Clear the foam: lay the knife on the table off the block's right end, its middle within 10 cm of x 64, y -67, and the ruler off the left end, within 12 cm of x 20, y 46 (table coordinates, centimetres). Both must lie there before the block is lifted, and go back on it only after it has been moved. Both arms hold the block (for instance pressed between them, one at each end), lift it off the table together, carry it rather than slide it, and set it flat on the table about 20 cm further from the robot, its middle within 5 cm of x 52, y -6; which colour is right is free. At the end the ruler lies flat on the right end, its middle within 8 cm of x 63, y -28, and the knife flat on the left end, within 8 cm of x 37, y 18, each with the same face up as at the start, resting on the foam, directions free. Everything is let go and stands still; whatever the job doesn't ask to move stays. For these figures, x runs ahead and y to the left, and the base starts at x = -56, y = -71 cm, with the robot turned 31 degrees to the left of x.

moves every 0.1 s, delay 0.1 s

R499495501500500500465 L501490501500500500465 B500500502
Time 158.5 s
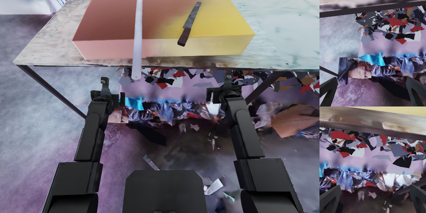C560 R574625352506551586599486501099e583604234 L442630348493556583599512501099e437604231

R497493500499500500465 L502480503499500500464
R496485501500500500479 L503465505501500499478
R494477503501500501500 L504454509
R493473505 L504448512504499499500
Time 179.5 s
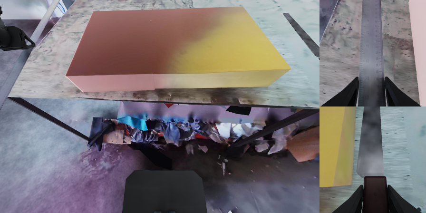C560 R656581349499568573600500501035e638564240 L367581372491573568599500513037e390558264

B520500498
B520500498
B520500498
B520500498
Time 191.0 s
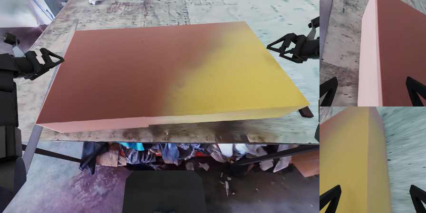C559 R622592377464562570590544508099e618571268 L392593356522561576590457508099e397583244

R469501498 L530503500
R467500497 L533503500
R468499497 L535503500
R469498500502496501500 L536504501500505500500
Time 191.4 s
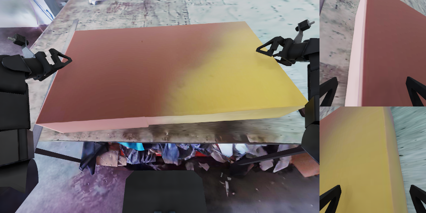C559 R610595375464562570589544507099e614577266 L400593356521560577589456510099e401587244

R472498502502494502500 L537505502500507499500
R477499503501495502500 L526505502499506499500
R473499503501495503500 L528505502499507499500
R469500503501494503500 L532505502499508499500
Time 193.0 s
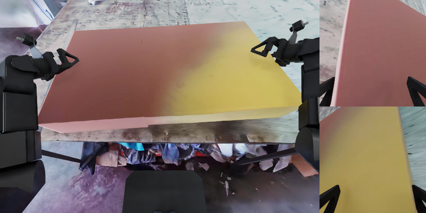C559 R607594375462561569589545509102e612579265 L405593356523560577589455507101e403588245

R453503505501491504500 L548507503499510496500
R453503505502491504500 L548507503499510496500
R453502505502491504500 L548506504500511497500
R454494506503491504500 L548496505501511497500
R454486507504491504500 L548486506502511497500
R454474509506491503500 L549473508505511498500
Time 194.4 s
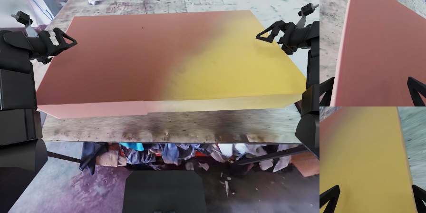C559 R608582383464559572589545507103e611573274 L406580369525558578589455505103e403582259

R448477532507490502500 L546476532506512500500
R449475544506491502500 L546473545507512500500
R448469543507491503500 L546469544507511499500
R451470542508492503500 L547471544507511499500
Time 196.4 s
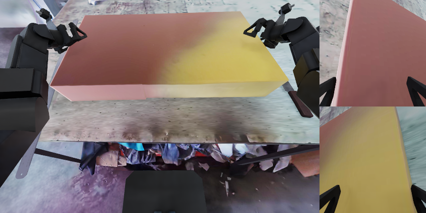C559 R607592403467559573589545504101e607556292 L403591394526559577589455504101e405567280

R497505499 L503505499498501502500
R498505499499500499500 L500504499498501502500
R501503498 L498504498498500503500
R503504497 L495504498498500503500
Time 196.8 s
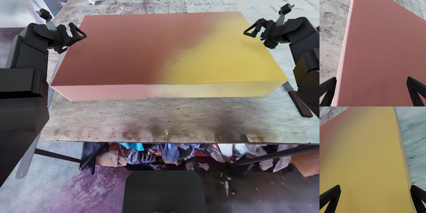C559 R607592402468560573589545503101e607556292 L403591394525559577589455505100e405567280

R503503498499500499500 L495504498498500503500
R504502498 L495504498498500503500
R503502498 L497504498499501503500
R503502498 L498504498
R503502498 L498504498498501502500
R503502498 L498504499
R503502498 L498504499
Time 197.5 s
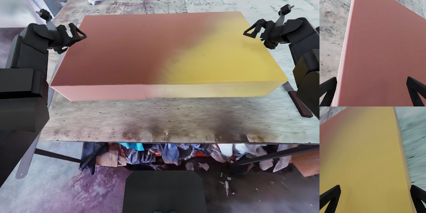C559 R607593402468560573590544503101e607557292 L403591394525559576589455505100e405567280

R503502499 L500503500
R501501499
hold
hold
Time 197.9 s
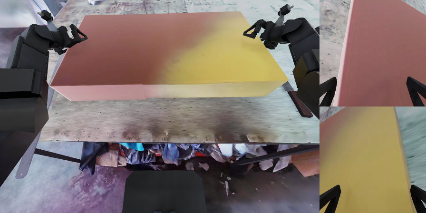C559 R607593402468561573590544503101e607557292 L403593393525561575590457505100e405567280

hold
L500498500
L500498500
L500498500
L500497501
L500498501
L500497501
L500498501
L500498501
L500498501
L500498501
L500498501
L500498500
L500498500
L500498501
R510497493 L493496497
R519494486 L488494494
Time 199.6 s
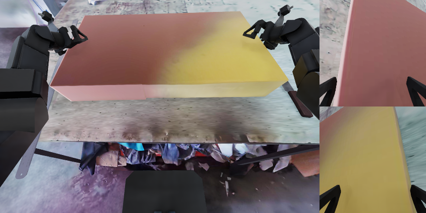C559 R607594401467562571590544503101e608558290 L403593393525562575590457505100e404567280

R529491480 L479493490
R534484479503502499500 L471492488
R534481480504502498500 L468492486
R520483489504501498500 L477496490
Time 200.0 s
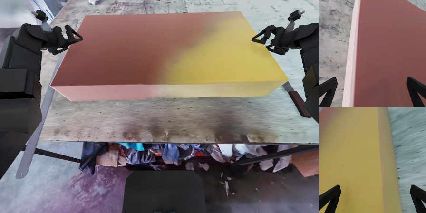C559 R618594392468564570590543502101e613561283 L397591390526562574591458504100e401565278

R519487487503500497500 L477497489501497501500
R520488482503500496500 L474498487501497503500
R530490475503501495500 L466498483501497505500
R525489482503501496500 L470502485500497503500
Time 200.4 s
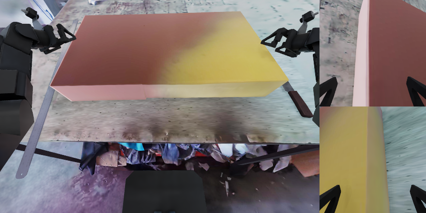C559 R626594384471565571592538503101e617564276 L390589387522563575593462504100e398564276

R523487485503501496500 L472503485499497503500
R520487483503500496500 L473504485500497504500
R528491475503501495500 L466504482500497505500
R524491482502501496500 L472505484499497503500
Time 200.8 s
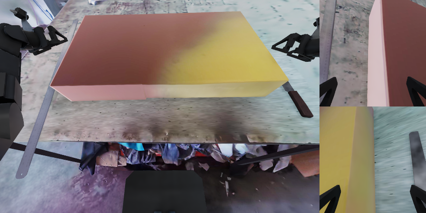C559 R634593376475566571594533503101e622565268 L382589383517564575595468505100e394563272

R522489483502501496500 L473505485499497503500
R521488482504500496500 L474508484499497504500
R528491474503500494500 L467510480499496506500
R524493481502502496500 L473510482499497504500
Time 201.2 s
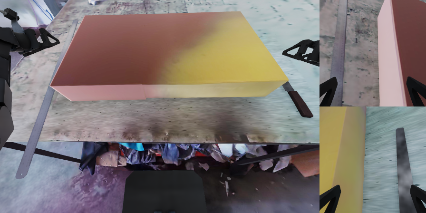C559 R643594367479567571596527503101e627566260 L373589379511565575596475507100e391562269

R517494483503501496464 L480515483499498504464
R512499480504500494464 L483521483499498506463
R518507470502500492478 L479529477497497508478
R515501479501500495500 L483519482498498506500
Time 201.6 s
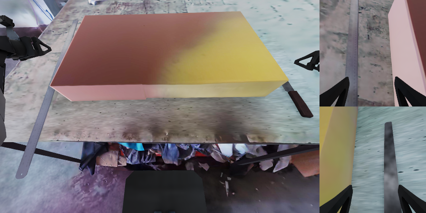C559 R649598357484568572598520503061e630567251 L367595374504566575598482510061e389563265

R510500484502501495500 L490517486499498505500
R505505482504500493500 L494521488500498507500
R505515474502500492500 L496531483498499507500
R505511481501500494500 L498528485497500504500
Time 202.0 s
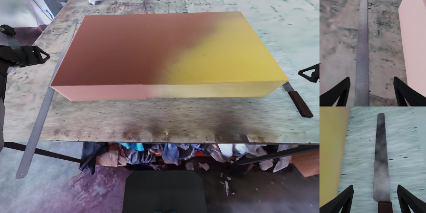C559 R652604348490568572599512503063e632568242 L364601371497565576599490512063e388565261

R504500489502500495500 L499521489498500504500
R504497491503500495500 L498518491499499504500
R505499489503500495500 L500521488498500503500
R504503490502500496500 L501521489498500503500
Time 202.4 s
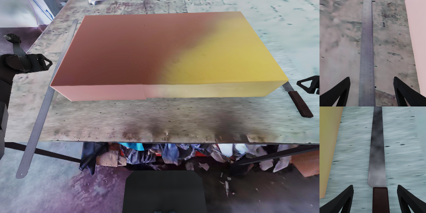C559 R653608343494568573600506503063e632570235 L363606369493565575599495513063e389567259

R503499494502500497500 L502516491498500503500
R503495497502500498500 L503514493
R503495497502500498500 L502512493
R503495497502501498500 L501514492498500502500
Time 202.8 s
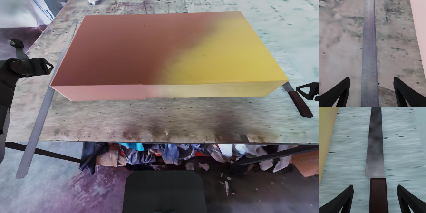C559 R653611340495568573600504503063e632570232 L363608368491565575599498514063e389568257

R503496497502501498500 L500515491
R502496498503500498500 L501515491
R501495500503500498500 L501511493499500501500
R501494501 L501511493
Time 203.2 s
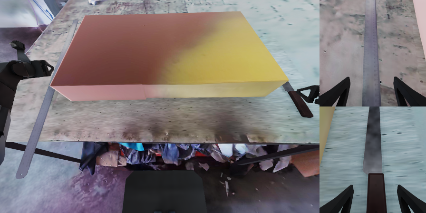C559 R654613337497568573600501503063e632570230 L362610367490565575599500514063e389568257

R500492504 L501511493
R500492504 L502508494
R500492504 L502508494
R501492504 L502508494
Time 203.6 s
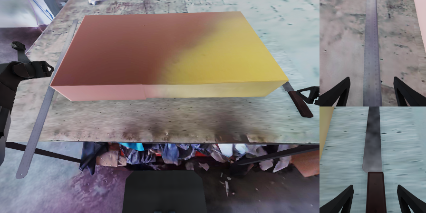C559 R654612338498568573600501503063e632570229 L362611366489565575599500514063e389568256

R500494503 L501506496
R500496503 L500502498
R499497502
R500498501
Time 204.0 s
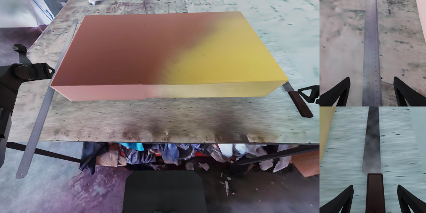C559 R654611338498567574600500502063e632570230 L362612365489566574599500514063e389569257

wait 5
R500508506499499500500 L499508505498499500505
R501515511 L497515510496499500505
R503514508 L499514510497499498500
R501520502497501502500 L502509512499499497500
R499523501497500502500 L501511508
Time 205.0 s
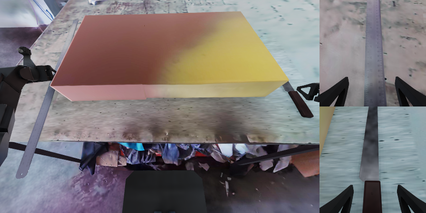C559 R656613341498566575600499503063e632570233 L361617367488569572599501515067e390567260

R498523503497500502500 L501513508498499499500
R497520502497500501500 L503511507
R497516501 L504505508
R496515501 L503503506
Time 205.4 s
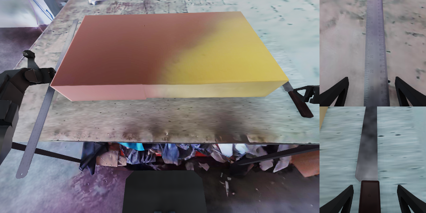C559 R656617342498567574600499503063e632570236 L360623367488570570599502515067e391566264

R496515501 L503503506
R495514500 L504502506
R495515499 L505503507
R495515500 L505503507
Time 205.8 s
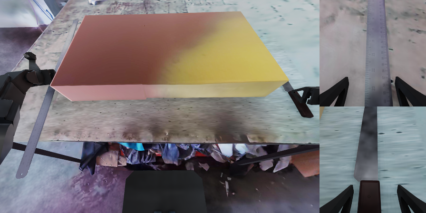C559 R656619342498567574600499503063e631570236 L360624368488570571599502516067e391566265

R495514499 L506504506
R495511500498500502491 L506504504499500498487
R496508500499500502491 L507504504499500498487
R496508500499500501495 L506503503499500499493
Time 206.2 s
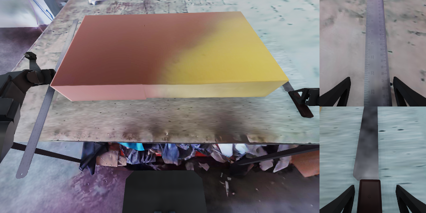C559 R656621342498567574600499503054e631571237 L360624369489569571599501515053e392565266

R496508500 L504503502
R495508500 L504503502
R496506500 L504503503
R498503500499500501462 L504503502499499499470
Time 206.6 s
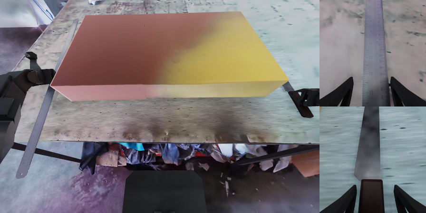C559 R655622342497568573600500504054e631571237 L360624369489569571599501515053e392565266

R500500500500500500462 L504503502499499499470
R501500500500500500476 L502503501499500499483
R501500499500500500482 L501501501500500499487
R501500499500500500482 L500503499499499499487
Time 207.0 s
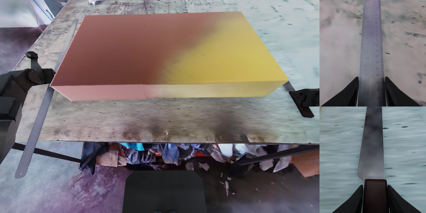C559 R655623342497568573600500504034e630571237 L361624369489569571599501515037e392565267

R501500499500500500482 L501503499499500500487
L502502500
L502503499
L502503500
L502502500
L501503499
hold
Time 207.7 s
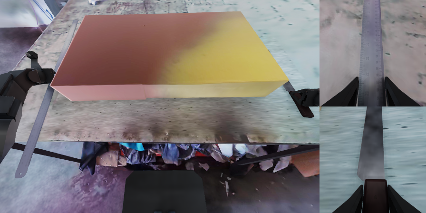C559 R655623342497568573600500504034e630571237 L361624369488570571599501515037e392565267

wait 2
R501490500 L502490501
R500480500 L502479501
R498465507 L502463508
R499452513503499498490 L498448515505501500490
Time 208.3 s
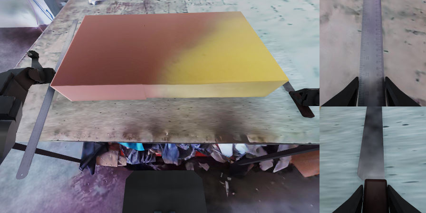C559 R654621342496571570600503503034e631571238 L363624368489575565599501515037e392565267

R500437523504499497490 L496430527507500500490
R501428531505499497490 L494417535509499501490
R500439528508498498490 L491426532511499501490
R500442525507498497490 L493426531511500501490
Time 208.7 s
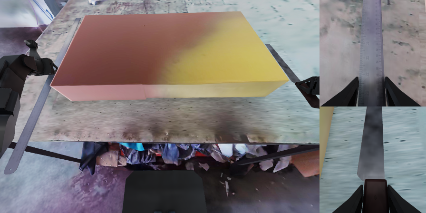C559 R653604349496570571600503503034e632568241 L366610376490575565599500514037e392562270

R499445523503500498490 L491429527507499501490
R496432531505499498490 L492418533508499501490
R497443525507498497490 L494432527509500501490
R499447521505499497490 L494438523507500501490
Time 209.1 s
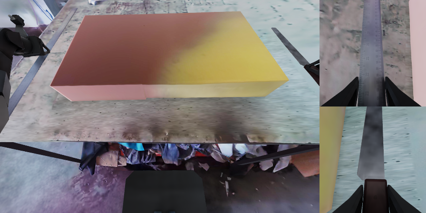C559 R652588357496569572600502503034e632565248 L364590384490573568599500515037e392554276

R493467512502499498490 L494462511503500501490
R484472514505497499490 L495467510505500501490
R472483511504495499490 L499473508506501501490
R462487514503494499490 L500476507505501501490
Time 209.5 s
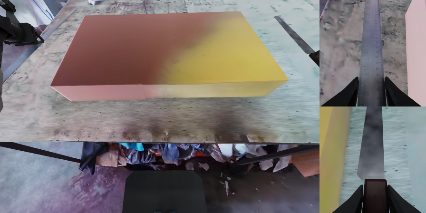C559 R650583359497571571600501504034e632564252 L363586385489574566599500516037e392550279

R453489516504493500490 L501476507506501501490
R451490517504493500490 L502475508506502501490
R455487515504493499490 L502474508506502501490
R456485515504493499490 L502473508506502501490
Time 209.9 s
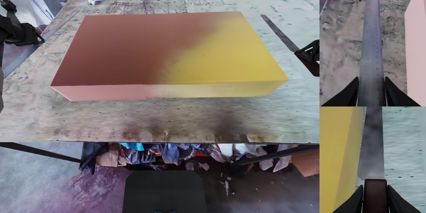C559 R634584363491571570599502510034e628568254 L364586385490574566599500515037e392550279

R467484512504495499490 L502473507506502501490
R466483513504495499490 L503472508506502501490
R464485513504495499490 L504471509506503501490
R454484516505493500490 L505472509506503501490
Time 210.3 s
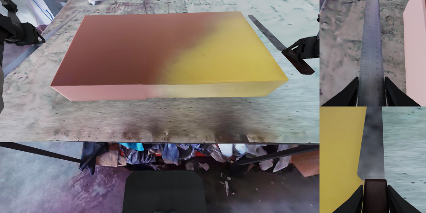C559 R624584367489571570599501515034e625570257 L365586385491575566599500513037e392550279

R463485512504494500490 L503472509507502501490
R466485512504494500490 L503470509507502501490
R465484512504495499490 L504469509507503501490
R456484515504494500490 L506470509507503501490
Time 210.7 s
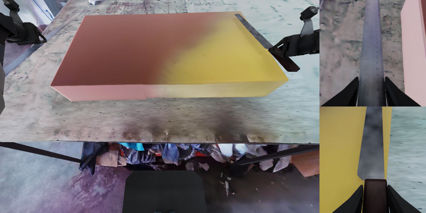C559 R613584370485571569598501520034e621573261 L367586386492575566599501511037e393550279

R462485512504494500490 L504470509507502500490
R465484511504495500490 L505470509507503500490
R465484511504495500490 L506471509506503501490
R455483514505493500490 L507470509506503501490
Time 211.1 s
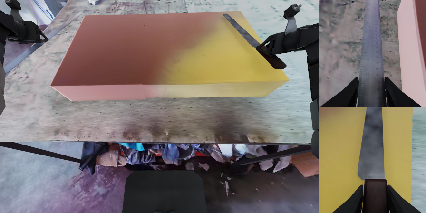C559 R601584373481571568597502525034e617574266 L369585386494575566600500509037e393550280

R463484510504494500490 L506469510507503501490
R465484509504495500490 L506468510507504500490
R465484510504496500490 L506468510507504500490
R454483512504494501490 L506467510507503500490
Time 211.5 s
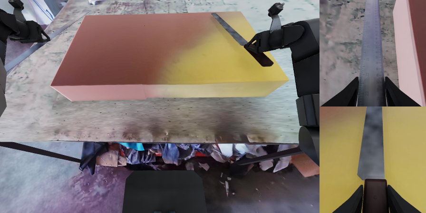C559 R589585376478571567596501529034e612576270 L371585387497575566600500505037e393550280

R462483509504494501490 L504469510507502500490
R466483508505494500490 L506469510507503501490
R465483508504495500490 L507467510507503501490
R455483509504494501490 L508465510507504501490
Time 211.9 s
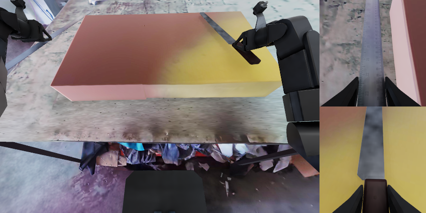C559 R578585378475571565594501535034e607577274 L373584387498576565600500503037e394550280

R462484508505495501490 L507466511507503500490
R465484506504494501490 L507466511507503500490
R465484506504494500490 L506466510507503500490
R456483508504493501490 L507467510507504500490
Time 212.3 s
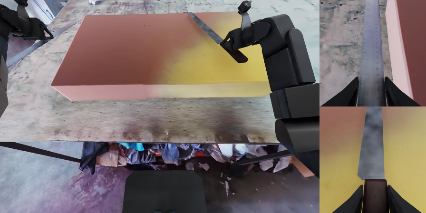C559 R565584380471571564591501540034e601578278 L376583388500576565600500500037e394550281

R464485506503494501490 L506468510507503501490
R466487505503495501490 L506467510507503500490
R467487506503495500490 L507468509507503500490
R457488506503493501490 L507466510507503500490
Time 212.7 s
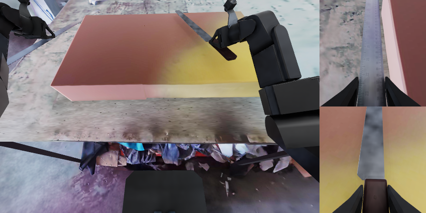C559 R553583381466570563588501547034e596578282 L378582389502576565600500497037e395549282

R465488505503494501490 L506467510507503501490
R467488504502494501490 L507466510508503500490
R467489505502495501490 L507466510508504500490
R458488505503493501490 L508466510507504500490
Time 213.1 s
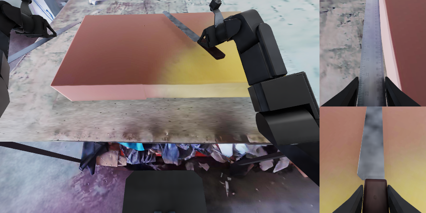C559 R541583382462570560585501553034e590578286 L380581390504576565600500494037e395549282

R465488503503494501490 L506467510507503500490
R467488502502495501490 L509468510507504500490
R466488503502495501490 L512470510507505500490
R457487503503493501490 L514470510506505500490
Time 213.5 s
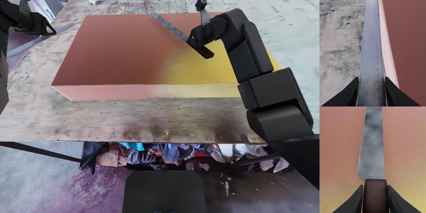C559 R529584382458570557581501558034e584577289 L381579390504576565600500493037e395548283

R465487502503494501490 L514471510506505500490
R467488502502494501490 L516471511507506500490
R466489503502494501490 L519472511507507499490
R457488503502493501490 L521471512506507499490
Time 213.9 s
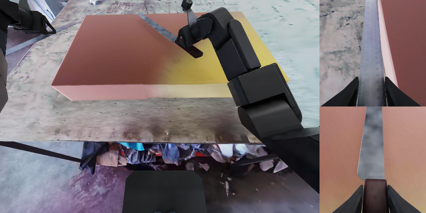C559 R517584382453570554576501564034e578576293 L381578390505576565600500491038e395548283

R465487501503495501490 L520471512506506499490
R467487501503495501490 L523470513507507499490
R466489502502494501490 L525470513507508499490
R457488503502493501490 L528469514507508499490
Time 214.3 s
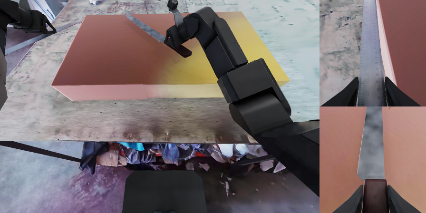C559 R505584382450570551572501570034e572574296 L382578390506577564599501490038e395547283

R464486501502494502490 L527469514507508499490
R466487500502495501490 L529468515508508498490
R467490502502495501490 L531467516508509498490
R457489502502493501490 L533466517508509498490
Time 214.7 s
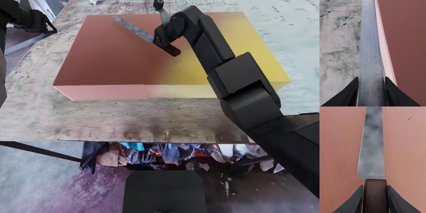C559 R493584382446570547567501574034e565571299 L383578390507577563599501487038e395546284

R465487500502494501490 L532467516508508498490
R467487501502495501490 L533467516508509498490
R466489502502494501490e484479513 L533465516508509498490
R458490501501493500490e479473516 L534465517508509498490
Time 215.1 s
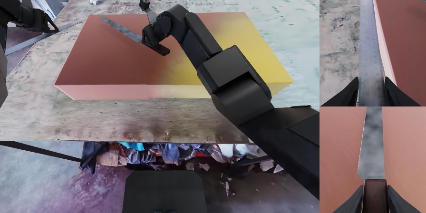C559 R481584382442569543561502579034e558566303 L385577391510578562599500485038e396546285

R467487500502495500490 L532466517509509498490
R468493500502495501490 L534465517509509498490
R468502500501494501490 L530468515507508499500
R477510500500497500490 L516476507504506501500
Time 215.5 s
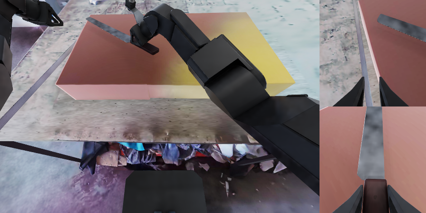C559 R469585382439569540556501583034e552561306 L398572396518574564596499474022e398545288

R487510500 L506479504503504500500
R500500500500500500490 L500500500500500500500
R500500500 L500500500500500500500
R497495501 L501497499
